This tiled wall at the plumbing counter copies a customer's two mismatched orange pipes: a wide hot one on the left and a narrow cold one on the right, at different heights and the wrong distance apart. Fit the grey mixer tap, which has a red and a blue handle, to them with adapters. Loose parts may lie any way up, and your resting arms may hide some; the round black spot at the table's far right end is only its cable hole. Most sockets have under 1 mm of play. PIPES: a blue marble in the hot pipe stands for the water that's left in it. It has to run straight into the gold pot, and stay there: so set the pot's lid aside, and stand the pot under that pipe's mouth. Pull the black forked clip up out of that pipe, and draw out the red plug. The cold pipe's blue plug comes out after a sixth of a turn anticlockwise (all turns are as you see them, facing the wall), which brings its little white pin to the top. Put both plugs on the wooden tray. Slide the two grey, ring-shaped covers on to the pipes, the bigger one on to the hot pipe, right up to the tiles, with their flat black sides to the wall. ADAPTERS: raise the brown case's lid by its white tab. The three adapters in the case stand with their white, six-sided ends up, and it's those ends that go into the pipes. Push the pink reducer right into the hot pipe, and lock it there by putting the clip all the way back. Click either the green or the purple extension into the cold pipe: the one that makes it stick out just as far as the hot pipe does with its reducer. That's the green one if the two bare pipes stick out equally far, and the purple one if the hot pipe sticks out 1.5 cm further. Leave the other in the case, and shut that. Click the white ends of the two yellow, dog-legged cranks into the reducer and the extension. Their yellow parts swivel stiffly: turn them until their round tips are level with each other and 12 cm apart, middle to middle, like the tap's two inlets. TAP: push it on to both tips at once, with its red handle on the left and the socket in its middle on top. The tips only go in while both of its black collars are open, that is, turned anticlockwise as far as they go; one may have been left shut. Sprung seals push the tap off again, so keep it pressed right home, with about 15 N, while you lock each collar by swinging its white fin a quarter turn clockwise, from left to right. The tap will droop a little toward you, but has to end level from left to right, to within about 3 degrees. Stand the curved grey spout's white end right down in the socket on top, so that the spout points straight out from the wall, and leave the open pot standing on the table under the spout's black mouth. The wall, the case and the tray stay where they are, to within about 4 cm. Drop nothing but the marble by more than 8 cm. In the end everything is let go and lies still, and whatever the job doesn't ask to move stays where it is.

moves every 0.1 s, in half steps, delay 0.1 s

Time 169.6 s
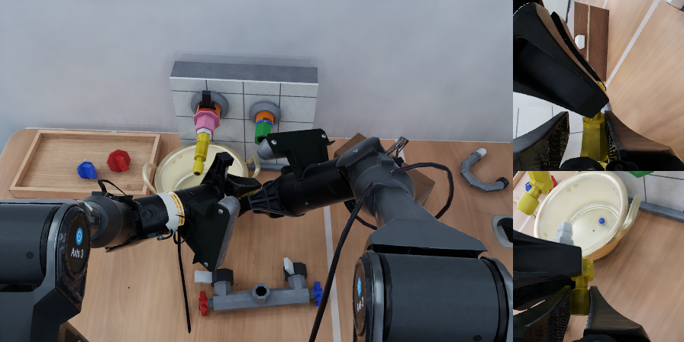C549 R505648364443576531578538549017 L499646364578536552477593471033

L448478473499494501500
R538502490507524482490 L431456487506470494500
R574508478512546463490 L429440505510448487500
R598496477526562458490 L422436518513430482500
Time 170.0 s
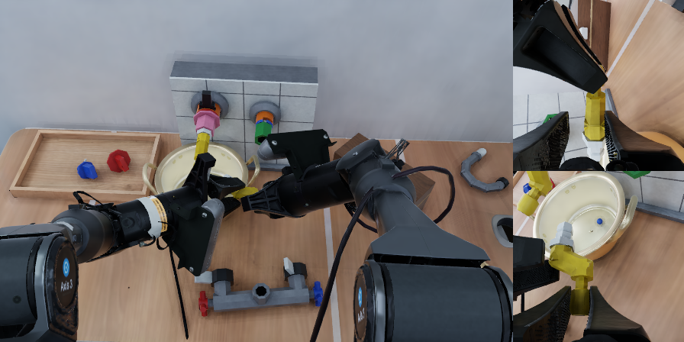C549 R509647362452579538585531542017 L491640362571532562482594472033

R606480483540564461490 L406438525512418477500
R593460498551562478490 L389452522506414480500
R583450508557562492490 L380462517502414484500
R571458518549560513490 L384482502487420481500
